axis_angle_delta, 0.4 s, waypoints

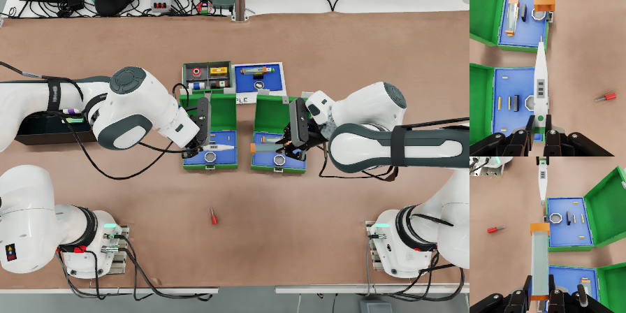R 222 -106 242, 1 57 -82, 100 0 1, 23. L 224 142 247, 0 -27 -96, -100 0 0, 16. Camera -99 25 1034, 35 1 -94, 0 -100 -1

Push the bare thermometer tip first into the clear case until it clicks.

right position: 0.5 0.7 0.0; rotation: 0.27 0.01 -0.96 1.0; gripper: 0.0
left position: 0.0 0.0 0.2; rotation: -0.96 -0.21 -0.17 0.1; gripper: 0.0
